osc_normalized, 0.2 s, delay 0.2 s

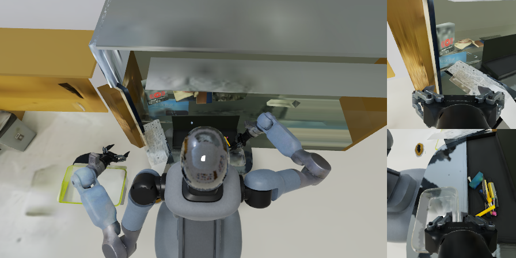R 359 -193 49, -23 56 -80, 97 9 -22, 21. L 296 451 169, 76 -31 -57, -38 -93 0, 103. Camera -194 25 1354, 46 1 -89, 3 -100 0

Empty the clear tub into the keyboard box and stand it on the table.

[-0.026, -0.202, 0.147, -0.004, 0.000, 0.006, -0.34, 0.000, 0.000, 0.000, 0.000, 0.000, 0.000, -1.00]
